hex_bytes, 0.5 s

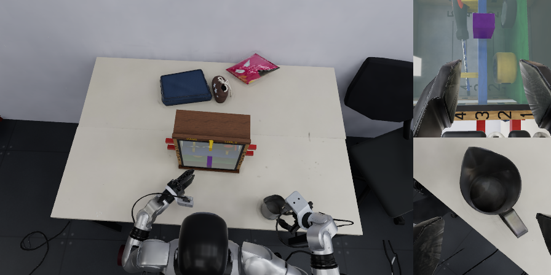R 293 951 159, -32 87 38, 78 2 63, 84. L -36 964 295, 71 1 70, 1 100 -3, 51. Camera 1096, 2 91 42, 100 -2 0

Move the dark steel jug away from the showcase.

7FC8038028008008000008417FA86680083F859659
